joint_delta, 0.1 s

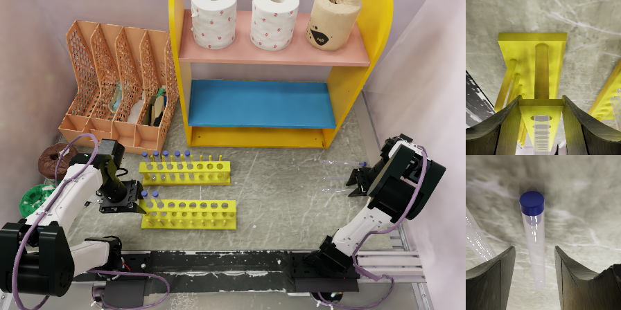R joints -36 104 61 -49 -2 56, 242 -441 17, 0 5 -100, -100 6 0, 37. L joints -6 67 41 -64 7 -94, 162 234 78, -1 -13 -99, 100 -2 0, 37. Camera -187 2 942, 52 -4 -85, -2 -100 4

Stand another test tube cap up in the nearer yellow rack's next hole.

R500501494505493497501 L500500500500500500481
